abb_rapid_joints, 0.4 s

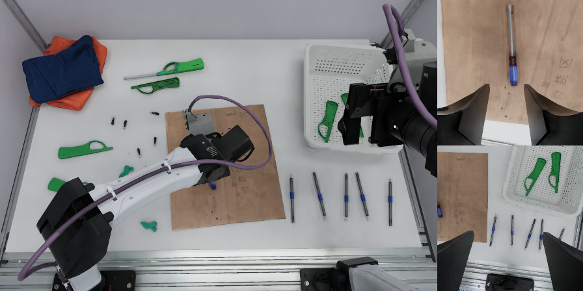R joints 7 73 103 -74 1 0, 276 -272 360, 71 7 -70, 10 -99 0, 90. L joints -52 109 84 -54 -26 -65, 269 28 80, 44 12 -89, 27 -96 0, 40. Camera 10 10 870, 39 -2 -92, -1 -100 1
T_ROB_R: MoveAbsJ [7.0,73.4,103.3,-73.7,1.1,0.2], vmax, fine, tool0;
T_ROB_R: g_MoveTo 89.8;
T_ROB_L: MoveAbsJ [-52.5,109.2,84.1,-53.7,-25.7,-64.7], vmax, fine, tool0;
T_ROB_L: g_MoveTo 39.7;

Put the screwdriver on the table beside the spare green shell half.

T_ROB_L: MoveAbsJ [-53.8,113.7,86.0,-54.1,-28.2,-70.8], vmax, fine, tool0;
T_ROB_L: g_MoveTo 38.6;
